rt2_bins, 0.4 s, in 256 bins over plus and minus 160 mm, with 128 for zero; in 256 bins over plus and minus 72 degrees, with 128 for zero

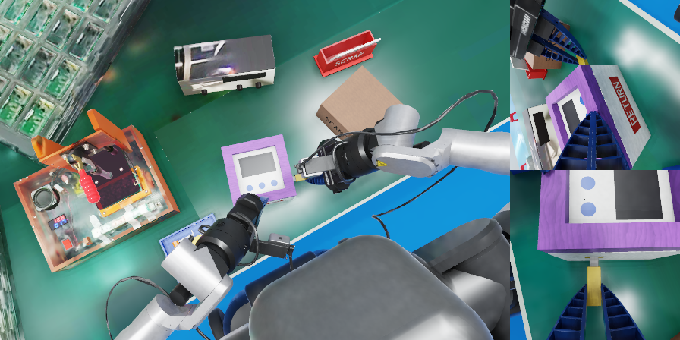R 247 -190 55, 14 47 -87, 96 -28 0, 16. L 244 -55 116, 26 -64 -73, -54 53 -66, 0. Camera 179 2 1071, 14 -8 -99, -49 -87 0

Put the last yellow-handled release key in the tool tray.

0 126 123 128 128 128 128 255 128 128 128 128 128 128 254
